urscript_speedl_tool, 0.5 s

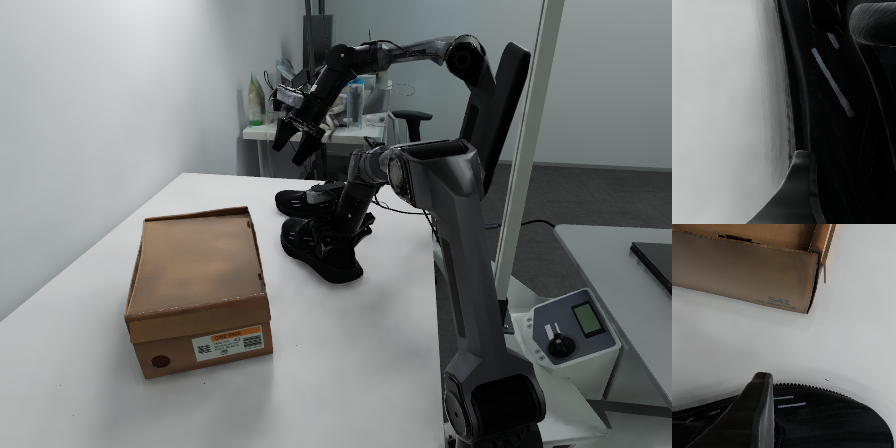R -107 328 921, -54 78 -32, -50 2 87, 99. L -2 500 799, -27 93 25, 81 8 58, 72. Camera 552, 0 48 88, 100 0 0

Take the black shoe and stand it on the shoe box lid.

speedl(in_tool([0.000, -0.010, -0.001, 0.00, 0.01, -0.03]), a=5) # right
rq_move(0) # right
speedl(in_tool([0.007, -0.024, -0.068, 0.01, 0.08, 0.06]), a=5) # left
rq_move(116) # left
